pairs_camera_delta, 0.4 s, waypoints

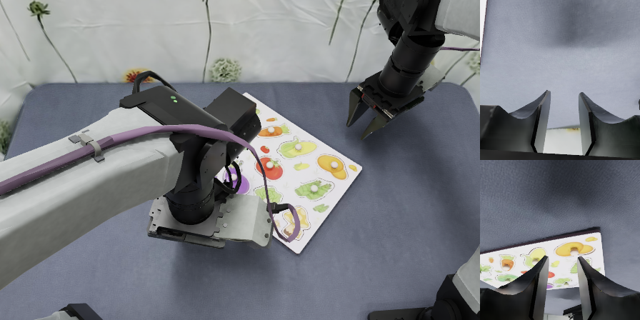R 228 -64 639, -5 52 85, 55 72 -41, 32. L -100 95 508, -5 52 86, -19 84 -51, 33. Camera 584, 4 -50 -86

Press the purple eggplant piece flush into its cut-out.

R: position x=+2 y=-10 z=-17 rotation rx=+3.0 ry=-0.3 rz=+0.5 grip=+1 | L: position x=+0 y=+0 z=+0 rotation rx=+0.2 ry=+0.3 rz=+0.4 grip=+1
